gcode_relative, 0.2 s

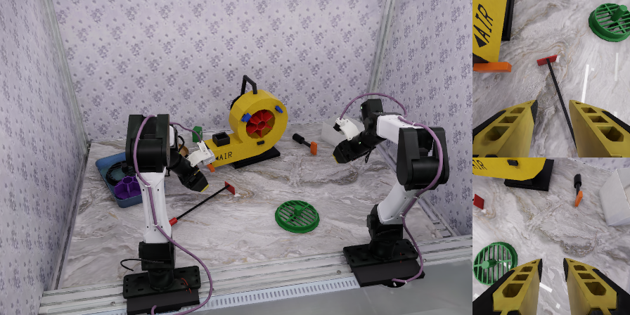R 302 -285 148, 54 28 -79, 45 -89 -1, 28. L 326 162 77, 10 -61 -78, -97 -25 7, 43. Camera -735 226 941, 80 -13 -58, -16 -99 0

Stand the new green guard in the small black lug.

T1 G91 G1 X0.0 Y0.0 Z0.0 A0.0 B0.0 C0.0 S28.4
T2 G91 G1 X-17.0 Y-24.5 Z-0.7 A-1.8 B-1.0 C-2.0 S43.0
